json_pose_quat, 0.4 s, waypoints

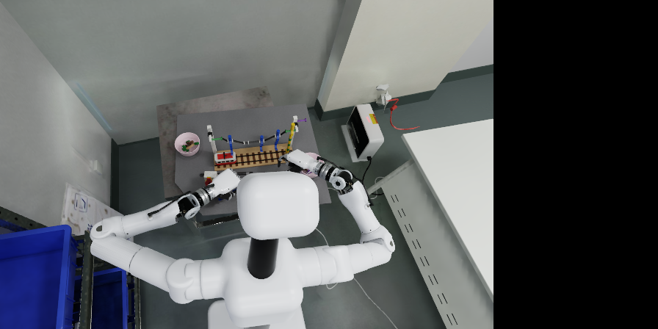R 418 -145 108, -12 82 -56, 88 35 32, 23, tips -39 128 189, -45 169 207, -50 121 152, -70 125 143, -91 131 136. L 347 38 101, 2 -49 -87, 58 -71 41, 4, tips 22 108 200, 22 149 210, 33 118 159, 55 122 155, 77 127 151. Camera -101 28 1124, 48 -3 -88, -11 -99 -2
{"right": {"position": [0.418, -0.145, 0.108], "rotation": [0.287, -0.432, -0.771, -0.370], "gripper": 0.023, "thumb": [-0.039, 0.128, 0.189], "index": [-0.045, 0.169, 0.207], "middle": [-0.050, 0.121, 0.152], "ring": [-0.070, 0.125, 0.143], "little": [-0.091, 0.131, 0.136]}, "left": {"position": [0.347, 0.038, 0.101], "rotation": [0.243, 0.922, 0.295, -0.066], "gripper": 0.004, "thumb": [0.022, 0.108, 0.200], "index": [0.022, 0.149, 0.210], "middle": [0.033, 0.118, 0.159], "ring": [0.055, 0.122, 0.155], "little": [0.077, 0.127, 0.151]}}

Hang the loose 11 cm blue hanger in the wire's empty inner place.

{"right": {"position": [0.409, -0.120, 0.120], "rotation": [0.382, -0.432, -0.621, -0.530], "gripper": 0.029}, "left": {"position": [0.369, 0.037, 0.133], "rotation": [0.426, 0.817, 0.364, -0.138], "gripper": 0.000}}
